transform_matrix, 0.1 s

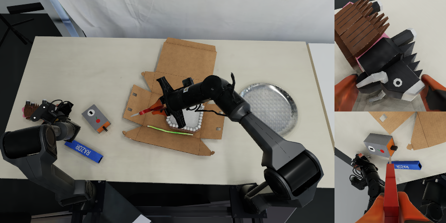R 260 43 242, 0 75 -67, -78 -41 -47, 12. L 312 492 40, 50 65 -57, 82 -56 9, 69. Camera -5 -2 885, 37 1 -93, 2 -100 0
right matrix: 0.623 -0.783 0.002 0.260 -0.522 -0.413 0.746 0.043 -0.583 -0.466 -0.666 0.242; gripper: 0.012
left matrix: 0.264 0.824 0.502 0.312 0.515 -0.561 0.649 0.492 0.816 0.087 -0.572 0.040; gripper: 0.069

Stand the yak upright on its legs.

right matrix: 0.623 -0.782 0.002 0.260 -0.521 -0.413 0.746 0.044 -0.583 -0.466 -0.665 0.242; gripper: 0.000
left matrix: 0.250 0.827 0.504 0.311 0.535 -0.552 0.640 0.491 0.807 0.110 -0.580 0.071; gripper: 0.028
